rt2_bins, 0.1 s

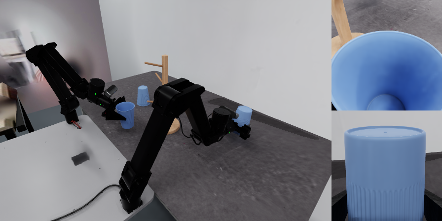R 548 -362 95, 99 -9 -14, -10 -99 -5, 75. L 184 15 107, 52 -76 -39, -82 -57 1, 75. Camera -140 -642 554, 56 65 -52, 76 -65 0

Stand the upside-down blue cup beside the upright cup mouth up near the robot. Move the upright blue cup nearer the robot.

0 125 129 127 134 135 127 67 124 125 122 128 128 123 70
